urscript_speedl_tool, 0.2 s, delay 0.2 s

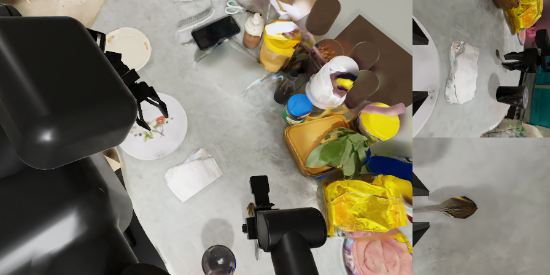R 143 946 12, 0 100 1, 100 0 9, 33. L -148 892 318, 56 46 -69, -78 0 -63, 57. Camera 978, 0 96 29, 100 0 0

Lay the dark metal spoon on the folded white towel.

speedl(in_tool([-0.002, 0.000, 0.019, 0.00, 0.00, 0.00]), a=5) # right
rq_move(178) # right
speedl(in_tool([0.000, 0.000, 0.000, 0.00, 0.00, 0.00]), a=5) # left
rq_move(121) # left
